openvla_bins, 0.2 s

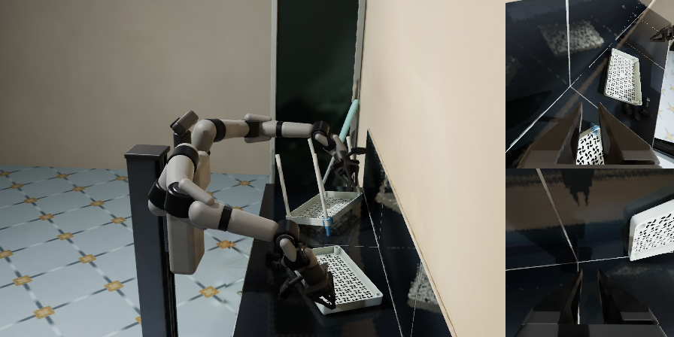R 213 360 1349, 52 80 31, 14 -44 89, 25. L 375 57 1884, 25 84 -48, -84 -6 -53, 25. Base. Camera 925, 0 -94 -34

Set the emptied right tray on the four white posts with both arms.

131 125 142 128 113 124 71 104 138 92 149 136 145 70 128 128 128
